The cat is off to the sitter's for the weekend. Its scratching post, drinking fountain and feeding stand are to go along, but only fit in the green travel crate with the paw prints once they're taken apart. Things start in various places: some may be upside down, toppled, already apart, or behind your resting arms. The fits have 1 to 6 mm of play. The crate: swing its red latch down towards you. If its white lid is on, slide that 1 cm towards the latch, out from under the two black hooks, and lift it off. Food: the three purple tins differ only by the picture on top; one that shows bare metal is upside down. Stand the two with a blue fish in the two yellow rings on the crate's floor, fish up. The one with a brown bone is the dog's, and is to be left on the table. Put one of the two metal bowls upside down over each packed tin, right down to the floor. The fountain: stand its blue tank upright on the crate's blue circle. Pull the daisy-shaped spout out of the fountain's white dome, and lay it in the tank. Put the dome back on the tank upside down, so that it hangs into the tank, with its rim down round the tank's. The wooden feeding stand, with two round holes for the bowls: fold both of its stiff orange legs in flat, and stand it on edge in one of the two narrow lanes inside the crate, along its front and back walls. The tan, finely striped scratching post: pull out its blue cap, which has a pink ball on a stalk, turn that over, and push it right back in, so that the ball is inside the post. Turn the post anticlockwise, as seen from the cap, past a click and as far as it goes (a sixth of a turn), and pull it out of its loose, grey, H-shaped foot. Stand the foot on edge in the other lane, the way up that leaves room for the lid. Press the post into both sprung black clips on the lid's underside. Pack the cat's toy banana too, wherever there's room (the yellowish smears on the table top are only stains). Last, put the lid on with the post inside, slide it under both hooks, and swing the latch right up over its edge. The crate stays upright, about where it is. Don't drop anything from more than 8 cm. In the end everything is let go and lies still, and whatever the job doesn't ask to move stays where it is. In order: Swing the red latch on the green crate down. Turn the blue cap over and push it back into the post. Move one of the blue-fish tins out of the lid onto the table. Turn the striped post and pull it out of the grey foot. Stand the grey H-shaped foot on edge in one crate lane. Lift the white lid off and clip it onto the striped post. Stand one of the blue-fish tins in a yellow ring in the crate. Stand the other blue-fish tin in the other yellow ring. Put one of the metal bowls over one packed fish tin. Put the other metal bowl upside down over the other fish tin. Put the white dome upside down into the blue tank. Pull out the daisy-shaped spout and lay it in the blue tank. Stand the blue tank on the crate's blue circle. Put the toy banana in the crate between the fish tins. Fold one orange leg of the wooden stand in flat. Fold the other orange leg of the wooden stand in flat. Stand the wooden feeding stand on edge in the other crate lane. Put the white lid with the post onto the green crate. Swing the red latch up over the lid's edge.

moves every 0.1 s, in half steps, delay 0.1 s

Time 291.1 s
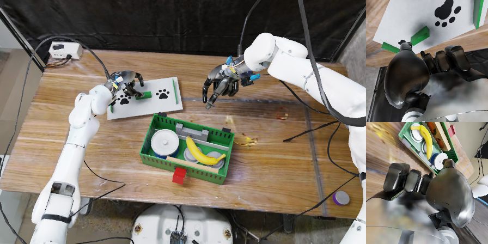C562 R526690367464572441509440421045e588608291 L460733411541591506486500599035e417682283

R582502494503498512507
R579504488505496512507
R581504488505496512500e548538473
R558506492503498508500e533532482
R554504494503498510506 L500516502
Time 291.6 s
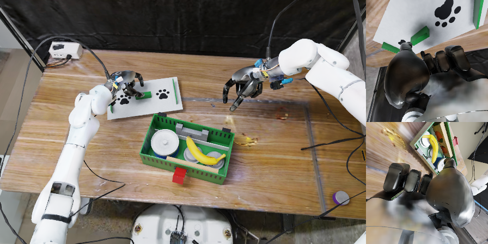C562 R545690365460571443517444419051e599614285 L460733411541591506486500599035e418681283

R561500488505494512506 L500532504
R576502491505498512500 L500540504
R556506494503500508500 L500528504
R544504495503500508506 L500520502
R538500493503498508506 L500518502
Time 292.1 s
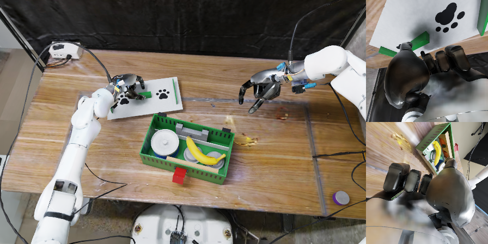C562 R557690362457570443526449418059e603620282 L460740412542591506486500599035e419681285

R540502495502498506500 L498518500
R532504496500498506500 L498514500
R524504496 L500510500
R518504497500500504500 L500510500
R514500497 L500510500
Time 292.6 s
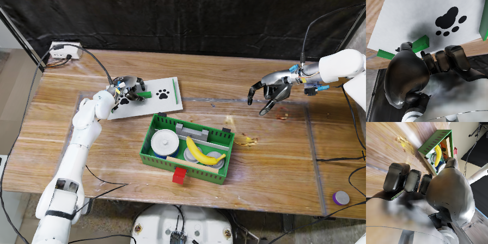C562 R565690361456569443529451418061e603624283 L460743412542591506486500599035e420680285

R514500499502500504500 L498508500
R514500499 L500506500
R514502497500498502500 L500506500
R510502499 L500506500
hold
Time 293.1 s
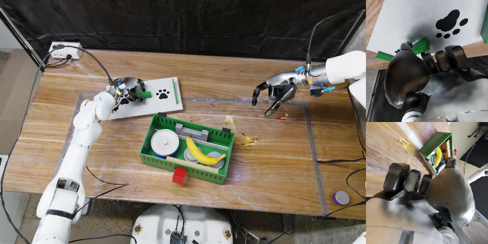C562 R569690361455569443530452418061e603627283 L460745412542591506486500599035e421680286

hold
L500500500500502500463
L500500500500502500463
L498500500500500500491
L498500500500500500491
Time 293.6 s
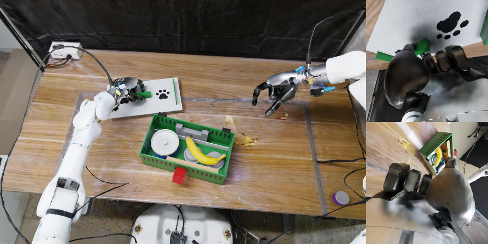C562 R568691361455569443531452418061e602627284 L460745412542591506486500599013e421680286

L500500500500500500491
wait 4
L500462498
L502424498
L508392493504506498491
L513378489506508498491
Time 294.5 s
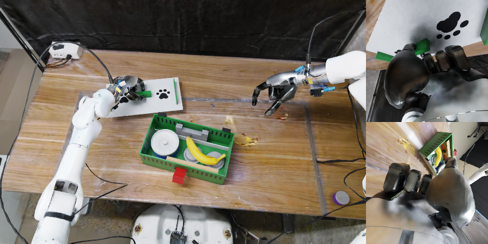C562 R568691361455569443531452418061e602627284 L462735409542591503488502599013e418681284

L515380479504510500491
L518382475504512498491
L522390470506512498491
L524398466506510500491
L531424456504510498491
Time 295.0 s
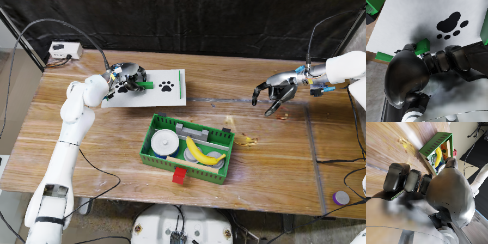C562 R568691361455569443531452418061e602627284 L467711401541591499498501600013e413681281

L535444451504510498491
L527464460502508500491e483506483
L529478456502506500491e483508479
L534486447504508500491
L542492439502510498491
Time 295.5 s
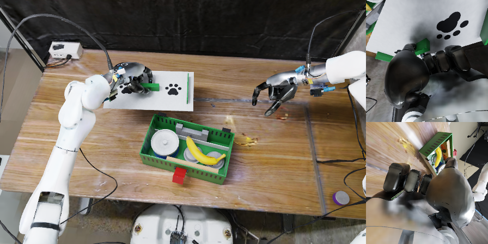C562 R568691361455569443531452418061e602627284 L475702390542591498505499600013e410684276

L544496439500508498491
L542494439502508500491
L542494437502508500491
L544496437502508500491
L544498437502508498491
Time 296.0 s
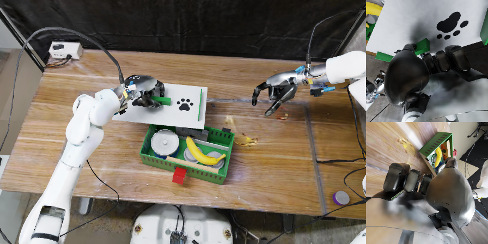C562 R568691361455569443531452418061e602627284 L485702375542591495512500599013e409689269

L546498437502510498491
L546498437500510500491
L546496437500508500491
L548494437502508498491
L548502435502510498491
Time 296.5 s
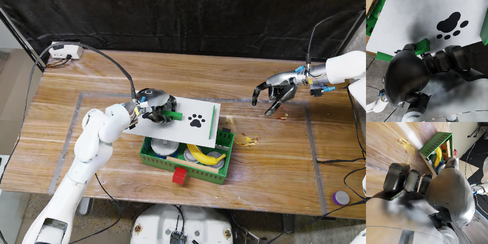C562 R568691361455569443531452418061e602627284 L495702360541591493519499598013e410693263

L546510435502510498491
L544514437500508498491
L538530447500508498491
L531538460502506498491e494508470
L522540468500504500491
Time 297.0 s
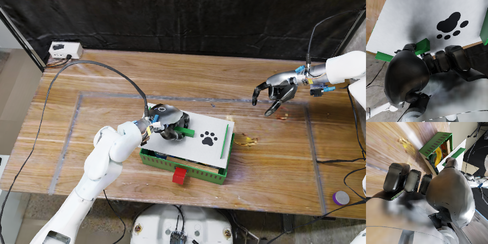C562 R568691361455569443531452418061e602627284 L505708347542590491525498597013e411696256

L513538479
L506532494
L500528500
L498522500
L500516500
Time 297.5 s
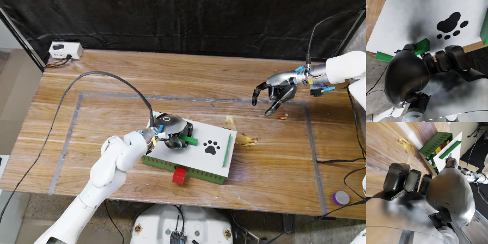C562 R568691361455569443531452418061e602627284 L506716344541590490526499596013e410697252

L500514502
L500514502
L500514500
L500514500
L500508500
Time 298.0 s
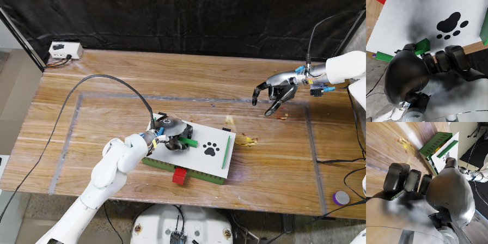C562 R568691361455569443531452418061e602627284 L506720344541590490526499596013e410698251

hold
L500496502
L500496502
L500496502
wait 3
L498504502502500498491
L496510502
L494512500502498500491
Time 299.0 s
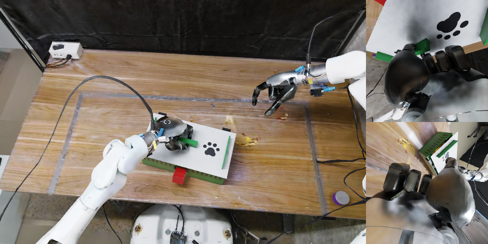C562 R568691361455569443531452418061e602627284 L506721344542590491527497596013e409698250

L496516498
L500516498
L500514498
L500516498
L500518498
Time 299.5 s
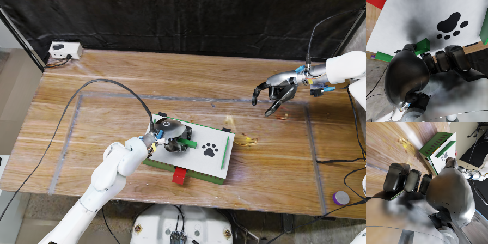C562 R568691361455569443531452418061e602627284 L506723345542590492526496597013e409698249

L500516498
L500510496
L500506496
L500504498
L500504498
L500504498
L500504498
L500504498
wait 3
L502502504
L503500508
L503500510
